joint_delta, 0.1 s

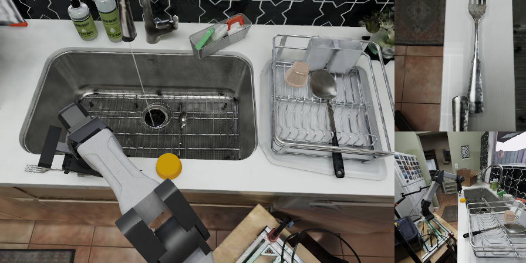R joints -1 134 113 -50 -23 -43, 505 27 285, 32 39 -87, 72 -69 -5, 8. Camera 150 0 1001, 33 -31 -89, -69 -73 0

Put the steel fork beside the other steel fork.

R507473455534490478495
